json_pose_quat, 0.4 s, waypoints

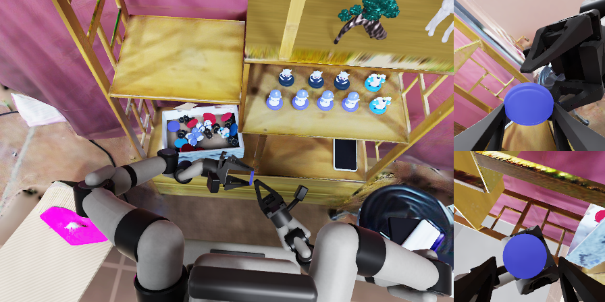R 299 -41 176, 73 61 30, 39 -2 -92, 58. L 318 -12 183, -15 -99 -1, -70 12 -70, 43. Camera -28 40 1135, 41 1 -91, 6 -100 1
{"right": {"position": [0.299, -0.041, 0.176], "rotation": [0.678, -0.566, 0.176, -0.435], "gripper": 0.058}, "left": {"position": [0.318, -0.012, 0.183], "rotation": [0.318, 0.223, -0.676, 0.627], "gripper": 0.043}}

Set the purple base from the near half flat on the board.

{"right": {"position": [0.312, -0.030, 0.184], "rotation": [0.680, -0.563, 0.171, -0.438], "gripper": 0.057}, "left": {"gripper": 0.038}}
